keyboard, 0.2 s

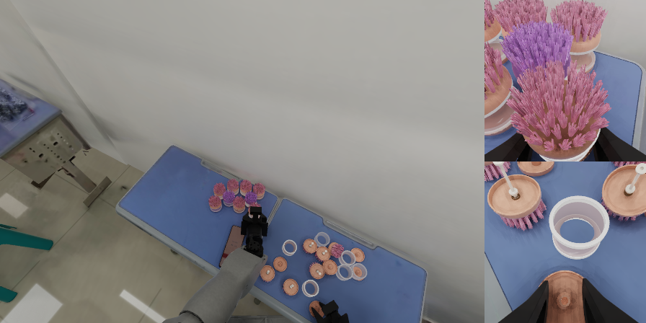R 260 951 37, -32 67 67, 91 0 42, 29. L 55 954 374, 6 47 88, 100 0 -7, 48. Base. Camera 972, 0 83 56, 100 0 0

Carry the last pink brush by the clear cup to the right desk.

R> a5 r12 w2 i1 j1 L> x8
